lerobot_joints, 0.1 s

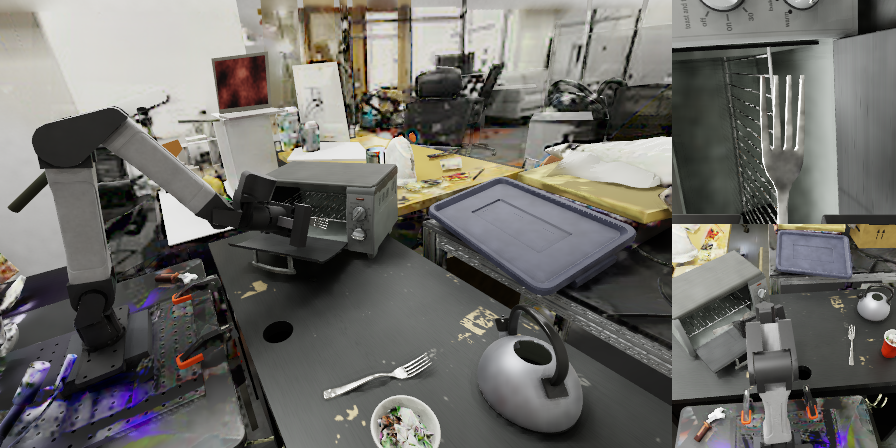R joints 2 102 45 28 -23 79, 440 119 139, 80 42 -43, -39 -18 -90, 7. Camera 208 -643 475, 39 82 -43, 88 -47 -10
{"j1.pos": 1.7, "j2.pos": 101.6, "j3.pos": 45.2, "j4.pos": 28.4, "j5.pos": -23.2, "j6.pos": 79.2, "grip.pos": 9}

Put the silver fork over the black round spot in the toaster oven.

{"j1.pos": 4.5, "j2.pos": 107.5, "j3.pos": 51.2, "j4.pos": 34.5, "j5.pos": -23.2, "j6.pos": 78.4, "grip.pos": 0}
